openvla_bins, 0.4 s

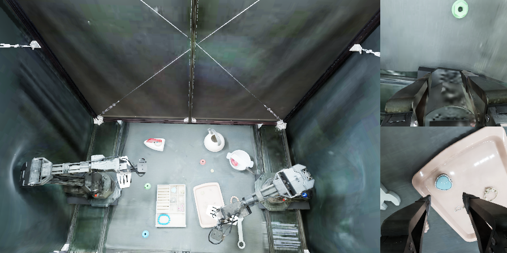R 152 458 1118, -2 44 90, -94 -32 13, 42. L -324 260 1114, -2 44 90, 20 88 -43, 39. Camera 1251, 2 -44 -90

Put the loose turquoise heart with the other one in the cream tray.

128 128 128 128 128 128 177 128 128 128 128 128 128 165
